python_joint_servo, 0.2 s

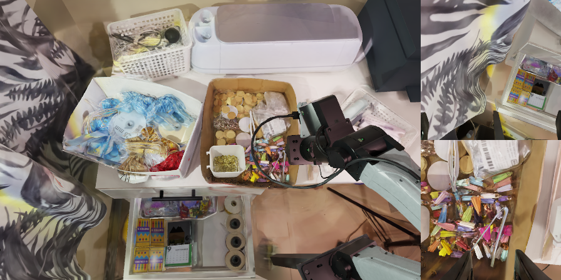R joints 4 76 57 -49 2 20, 296 -295 139, 38 -1 -93, -26 -96 -10, 33. L joints 14 76 97 -83 6 11, 275 361 316, 48 1 -88, 3 -100 0, 98. Camera 147 -10 776, 36 -14 -92, -36 -93 0
right.servo_j([0.071, 1.319, 0.989, -0.855, 0.035, 0.346])
right.gripper.move(0.033)
left.servo_j([0.241, 1.334, 1.695, -1.445, 0.106, 0.187])
left.gripper.move(0.098)

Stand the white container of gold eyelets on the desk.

right.servo_j([0.246, 1.371, 1.038, -0.824, 0.176, 0.554])
right.gripper.move(0.034)
